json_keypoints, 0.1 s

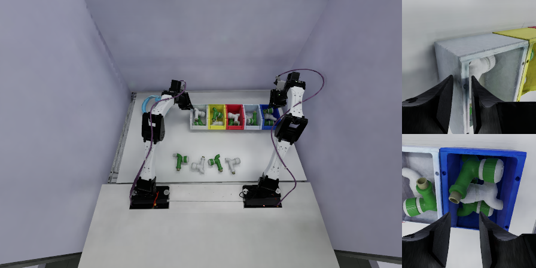R 499 -432 145, 43 13 -89, 3 -99 -13, 34. L 550 93 80, 45 -50 -74, -3 -84 54, 22. Camera -197 32 965, 52 -1 -86, -1 -100 0
{"right": {"points": [447.0, -448.3, 251.9, 498.0, -405.3, 148.5, 499.8, -459.1, 141.2]}, "left": {"points": [496.5, 152.4, 168.8, 549.5, 75.4, 90.8, 550.9, 110.4, 68.3]}}

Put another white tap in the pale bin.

{"right": {"points": [426.9, -432.7, 258.7, 470.8, -388.3, 152.8, 471.8, -441.4, 144.6]}, "left": {"points": [497.2, 154.3, 167.0, 550.6, 85.9, 83.3, 551.2, 104.8, 71.3]}}
